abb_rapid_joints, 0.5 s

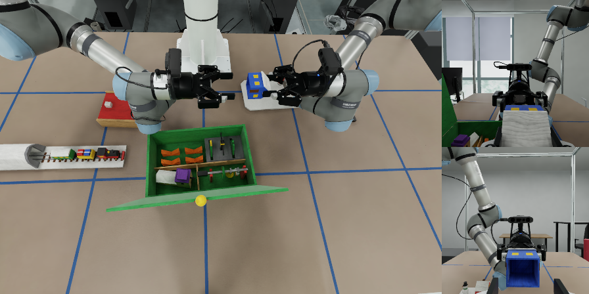R joints 30 -43 61 31 109 21, 411 84 270, 1 100 0, 100 -1 0, 73. L joints -40 -114 -72 -225 -118 -29, 409 180 267, -1 -100 -3, -100 1 0, 57. Camera 804 7 707, -41 7 -91, 6 100 5
T_ROB_R: MoveAbsJ [29.6,-43.4,60.7,30.8,109.5,20.5], vmax, fine, tool0;
T_ROB_R: g_MoveTo 73.4;
T_ROB_L: MoveAbsJ [-40.4,-114.1,-72.3,-225.0,-117.6,-29.3], vmax, fine, tool0;
T_ROB_L: g_MoveTo 56.9;

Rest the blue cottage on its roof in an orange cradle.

T_ROB_R: g_MoveTo 73.6;
T_ROB_L: MoveAbsJ [-40.2,-115.4,-70.7,-227.2,-116.6,-30.3], vmax, fine, tool0;
T_ROB_L: g_MoveTo 17.1;
